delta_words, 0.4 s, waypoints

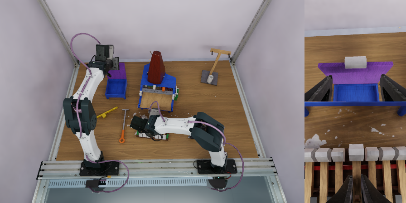R 3 917 376, 8 84 53, 99 -1 -13, 9. L -237 752 691, 1 67 75, 100 0 -2, 55. Camera 968, -1 87 50, 100 1 0

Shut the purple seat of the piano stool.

R right 1 down 8 near 2 tipleft 1 close 9 L up 2 tipaway 0 open 1
